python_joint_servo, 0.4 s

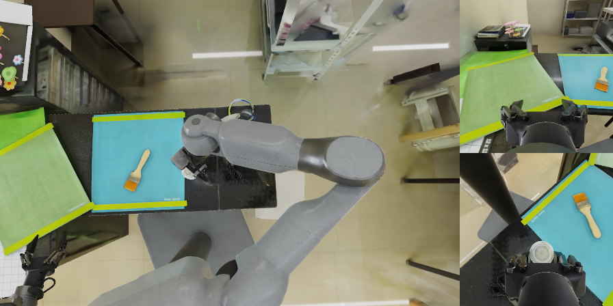R joints 52 25 -101 119 27 -17 -61, 314 -170 94, -14 28 -95, 90 44 0, 51. L joints 118 -70 -71 -137 -23 33 32, 291 320 110, 77 -23 -59, -28 -96 1, 89. Camera 201 -270 1088, 12 -5 -99, -38 -92 0
right.servo_j([0.913, 0.443, -1.765, 2.072, 0.472, -0.295, -1.067])
right.gripper.move(0.051)
left.servo_j([2.053, -1.214, -1.244, -2.392, -0.408, 0.582, 0.551])
left.gripper.move(0.089)

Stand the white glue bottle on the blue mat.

right.servo_j([0.919, 0.467, -1.745, 2.063, 0.500, -0.307, -1.074])
right.gripper.move(0.034)
